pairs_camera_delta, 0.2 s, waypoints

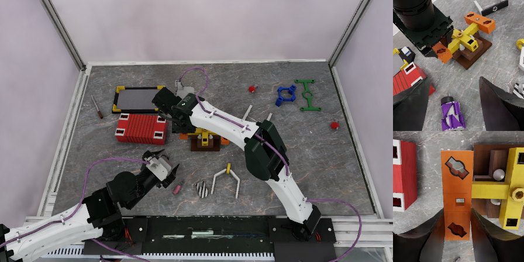R -46 -9 1002, -1 -1 100, 100 2 1, 29. L -86 86 857, 63 -62 47, 72 69 -5, 59. Camera 956, -3 -50 -86

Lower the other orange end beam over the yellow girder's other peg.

R: position x=+3 y=+7 z=+11 rotation rx=-1.1 ry=+1.3 rz=-0.7 grip=-14 | L: grip=+1
